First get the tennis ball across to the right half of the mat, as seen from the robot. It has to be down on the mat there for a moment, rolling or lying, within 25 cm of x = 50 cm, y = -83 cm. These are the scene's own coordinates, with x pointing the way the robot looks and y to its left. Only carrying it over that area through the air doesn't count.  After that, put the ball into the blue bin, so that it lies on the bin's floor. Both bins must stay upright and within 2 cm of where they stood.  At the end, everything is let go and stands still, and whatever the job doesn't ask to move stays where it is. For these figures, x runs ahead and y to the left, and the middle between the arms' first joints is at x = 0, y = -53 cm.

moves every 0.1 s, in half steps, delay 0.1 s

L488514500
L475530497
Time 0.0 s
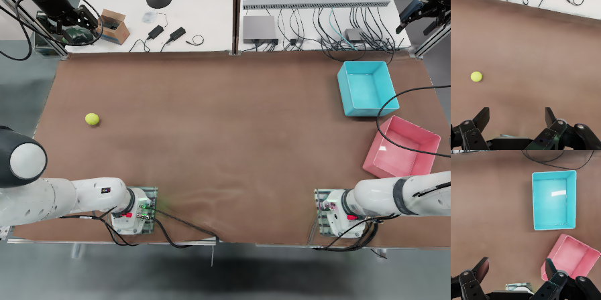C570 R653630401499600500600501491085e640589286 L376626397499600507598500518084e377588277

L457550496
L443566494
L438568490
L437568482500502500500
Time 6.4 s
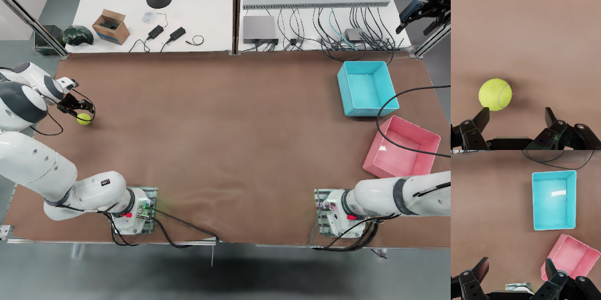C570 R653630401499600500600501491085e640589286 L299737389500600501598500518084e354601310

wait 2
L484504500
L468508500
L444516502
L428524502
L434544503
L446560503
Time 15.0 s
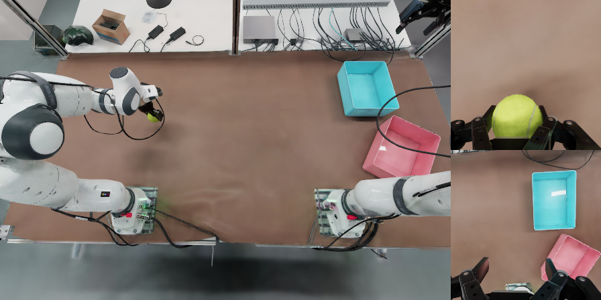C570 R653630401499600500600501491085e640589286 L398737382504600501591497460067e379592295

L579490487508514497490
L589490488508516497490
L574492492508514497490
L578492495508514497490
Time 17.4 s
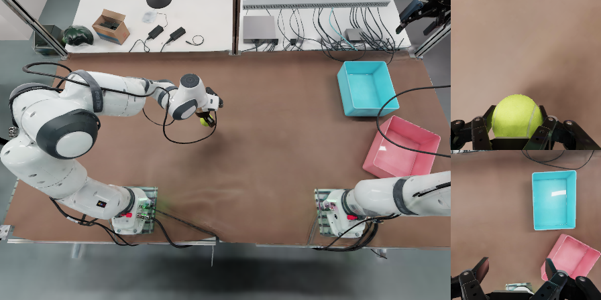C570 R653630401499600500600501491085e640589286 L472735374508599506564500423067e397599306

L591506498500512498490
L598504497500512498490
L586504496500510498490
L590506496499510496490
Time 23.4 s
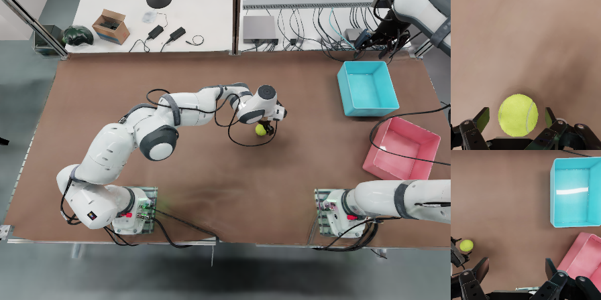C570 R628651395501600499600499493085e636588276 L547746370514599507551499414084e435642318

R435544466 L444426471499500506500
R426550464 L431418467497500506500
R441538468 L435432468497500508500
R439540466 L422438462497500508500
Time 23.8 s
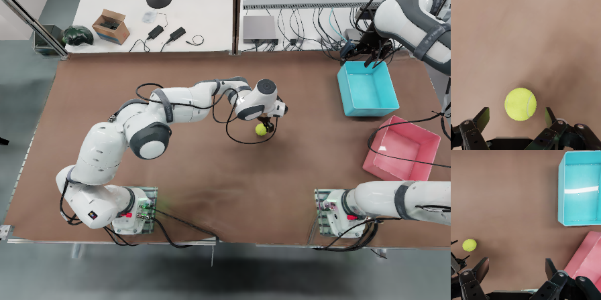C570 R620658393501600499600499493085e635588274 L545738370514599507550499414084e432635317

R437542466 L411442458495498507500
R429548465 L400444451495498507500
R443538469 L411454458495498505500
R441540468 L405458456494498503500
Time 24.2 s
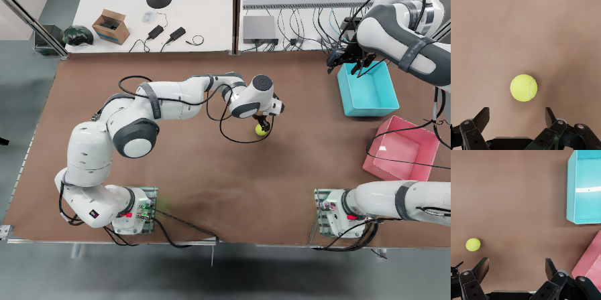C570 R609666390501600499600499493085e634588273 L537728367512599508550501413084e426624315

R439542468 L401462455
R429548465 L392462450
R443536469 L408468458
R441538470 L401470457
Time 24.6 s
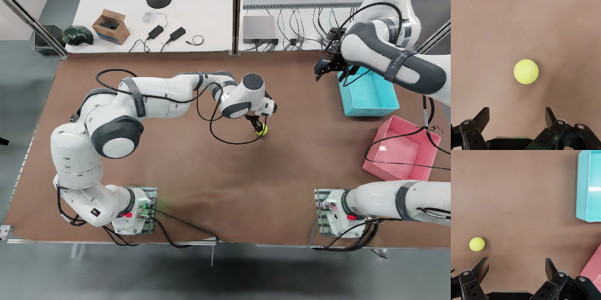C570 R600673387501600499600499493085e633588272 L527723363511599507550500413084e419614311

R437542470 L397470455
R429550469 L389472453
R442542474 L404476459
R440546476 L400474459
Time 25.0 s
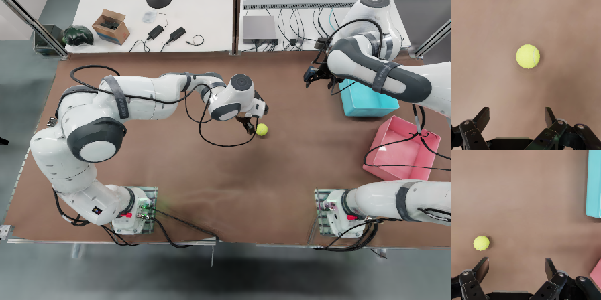C570 R592679383501600500600499493085e632588272 L517720359511599506550500413084e411606307

R437550478 L395472458
R427558480 L389472457
R439550484 L404476465
R435554485 L400474463
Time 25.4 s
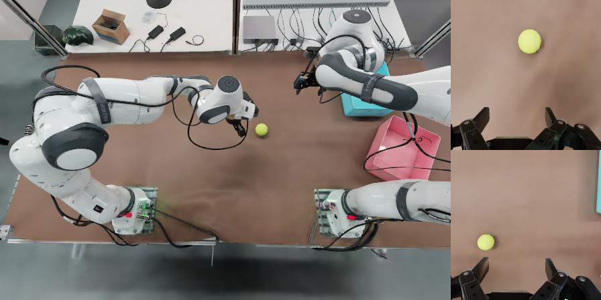C570 R585685380501600501600499493085e631588272 L508717356511599505549500413084e405600301

R435556485 L398472461
R427564482 L389470458
R441552484 L405474467
R441556484 L407472468
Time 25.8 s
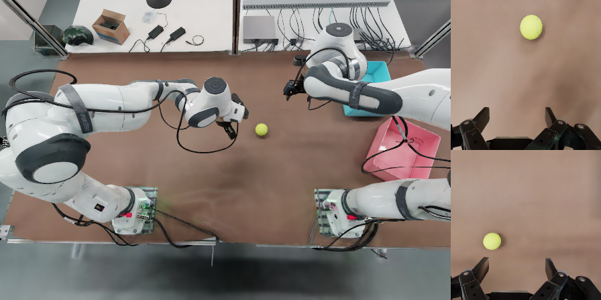C570 R574693377500600500600500492085e629588276 L496714351510599505549499413084e399594292

R440558486 L409474466
R433566485 L404474465
R448556489 L420478473
R450560491 L424478476502496498500
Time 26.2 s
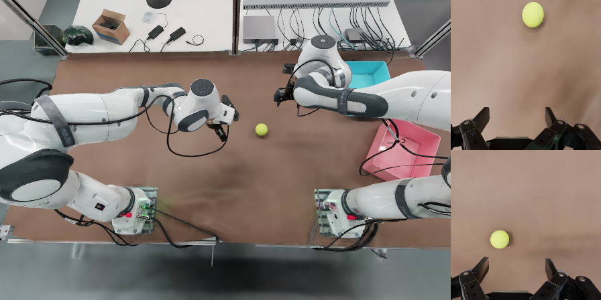C570 R565701374498600500600502492085e627589281 L486712347510599505549499413084e393591283

R451564493 L431478479502494498500
R442572490 L433478479501496496500
R453560492 L443482482499496496500
R452564490 L454484486
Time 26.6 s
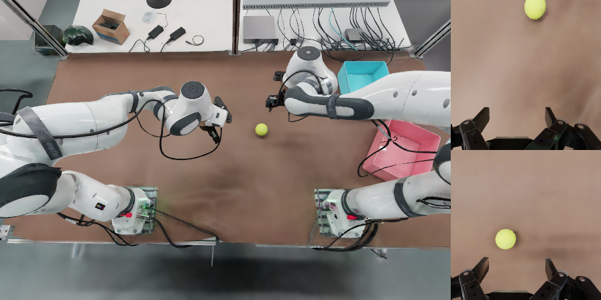C570 R559708372498600500600502491085e625590286 L480710345509599505549500413084e390589277

R453568492 L466486490499496496500
R446576491 L473488492499496496500
R455564494 L477490493499496496500
R459564495 L477490493499496496500
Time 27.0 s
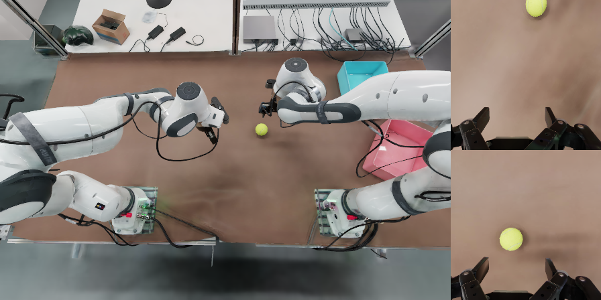C570 R552718370499600500600501491085e623592292 L477710344509599506549501413084e389589274

R466560501 L479490495
R468556502 L485492496
R470552504 L493494495
R475540505 L501498496
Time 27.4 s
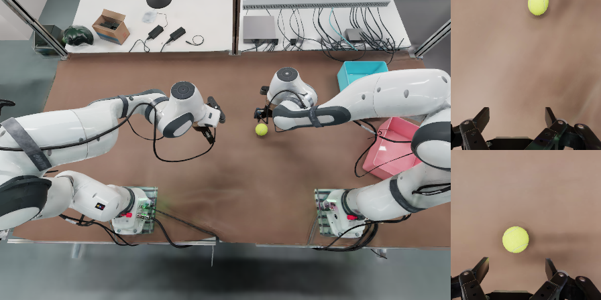C570 R547727368499600499600501492085e620595299 L474708344510599506551500414084e387589270

R481534507 L506502497
R487530510 L508504499
R489528510 L508504499
R491528509 L506504499
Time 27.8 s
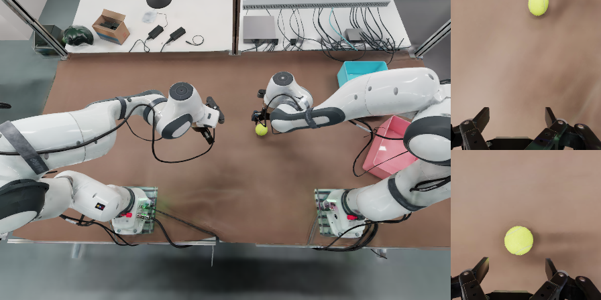C570 R545732367499600499600501492085e618597303 L473708343511599507550501414084e386589269

R491526509 L506504501
R491526509 L504504501
R491524509 L504504501
R491518509 L504504501
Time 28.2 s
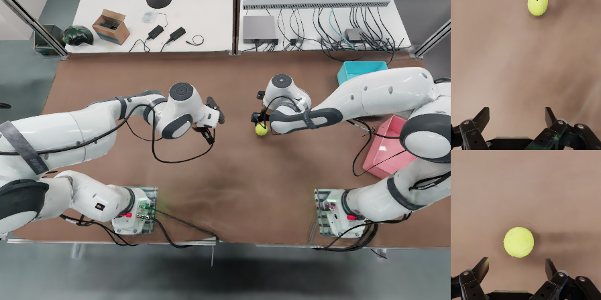C570 R545735367499600499600501492085e617598304 L474708343511599507550501414084e386589269

R491514509 L504504501
R493510509 L504504501
R493508509 L504502501
R493508509 L504500501
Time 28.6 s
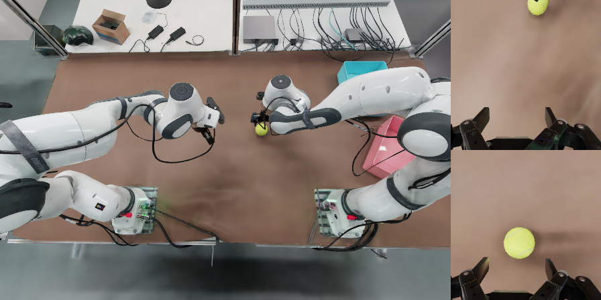C570 R545736367499600499600501491085e617599305 L474708343511599506550500414084e386589269

R495508509 L504498501
R495508507 L504498501
R497506505 L504496501
R498502502 L504498501
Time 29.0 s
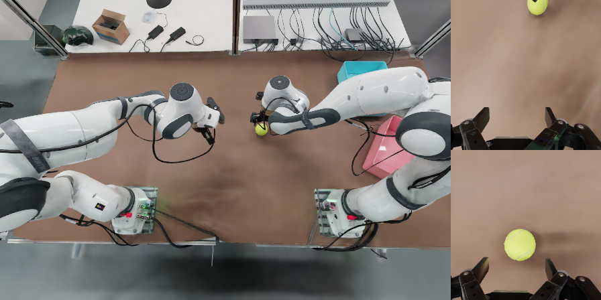C570 R544737368499600500600501491085e616600306 L474709343511599506550500414084e386589270

hold
hold
hold
hold
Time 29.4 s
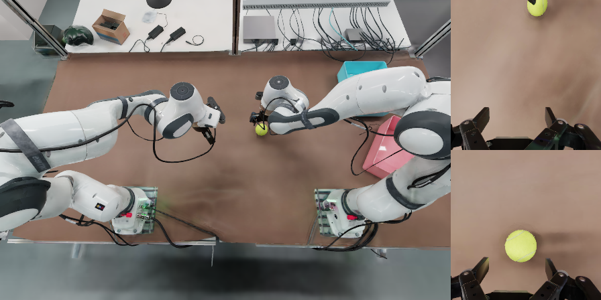C570 R544737369499600500600501491085e616600307 L474708344511599506550500414084e387589270

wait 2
R503524506
R506550511
R503550510
R501562506
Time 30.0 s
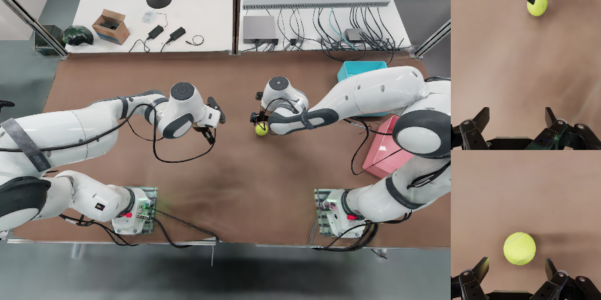C570 R544740370500600501600500491085e616601308 L474709344511599506550500414084e387589270

R496560503
R494554503
R494548503
R495538505
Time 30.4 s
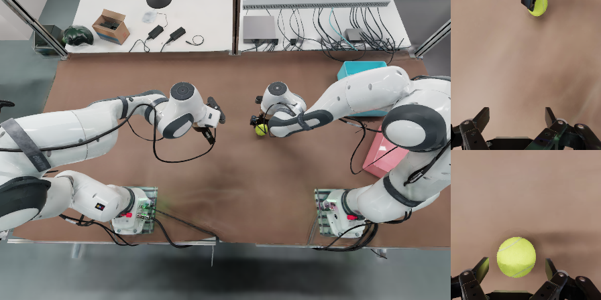C570 R545748370500600500600500491085e614605312 L474709344511599506551500414084e387589270

R495530505
R495524505
R496522503
R496522503
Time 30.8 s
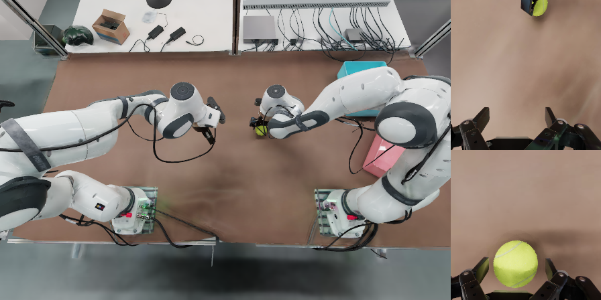C570 R545753370500600500600500491085e612607315 L474709344511599506551500414084e387589270

R496522503
R496520503
R496516503
R496510503
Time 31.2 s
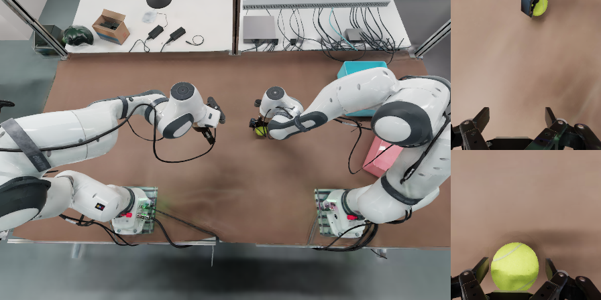C570 R545755370500600500600500491085e611608316 L474709343511599506551500414084e387589270

R496506503
R496504503
R496502503
R498504502500500498460
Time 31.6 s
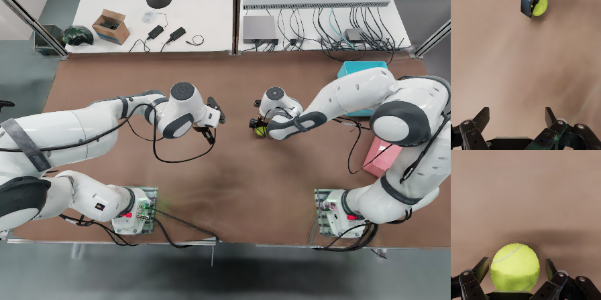C570 R545756370500600500600500491085e611609317 L474709343511599506551500414084e387589270

R498504502500500498460
R500502500500500498460
R502502500498500500460
R502500500498500500460
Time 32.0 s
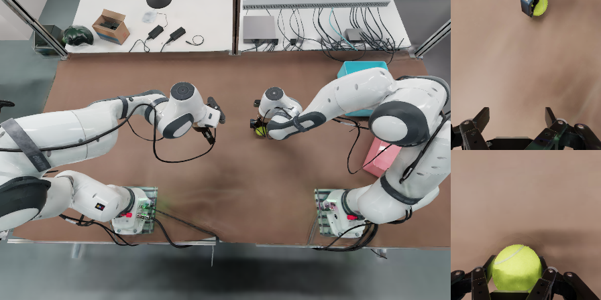C570 R544756370500600500600500491066e611609317 L474709343511599506551500414084e387589270

R502500500498500500460
R502500500498500500460
hold
hold
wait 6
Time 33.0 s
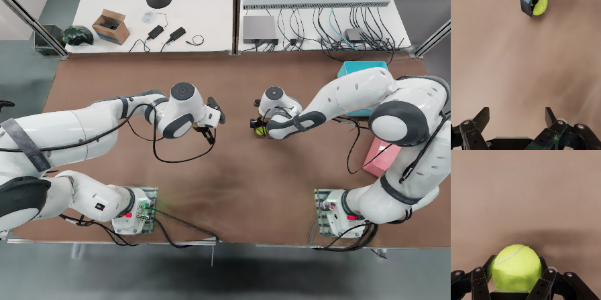C570 R544756371500600500600500491066e611609317 L474709343511599506550500414084e387589270

hold
hold
hold
hold
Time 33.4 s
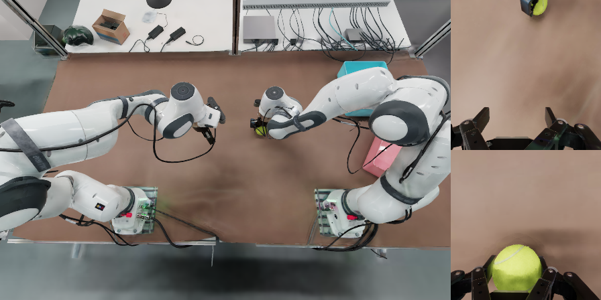C570 R544756371500600500600500491066e611609317 L474709343511599506550500414084e387589270

hold
R499500496
R499500496
hold
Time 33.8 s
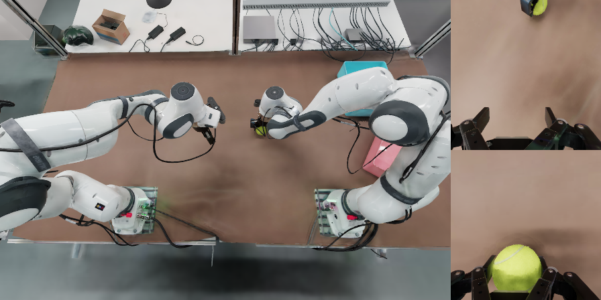C570 R544756371500600500600500491066e611609317 L474709343511599506550500414084e387589270

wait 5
R501482496
R502462498
R512422502
R524382513
R552352529506500499490
